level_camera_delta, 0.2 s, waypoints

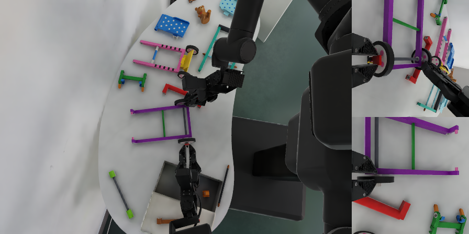R 46 897 291, -48 88 -4, -9 0 100, 12. L 46 916 97, 2 49 87, 98 -18 8, 17. Camera 963, 0 97 24, 100 0 0

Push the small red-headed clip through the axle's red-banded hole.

R500500500500500500516 L500500500500500500512
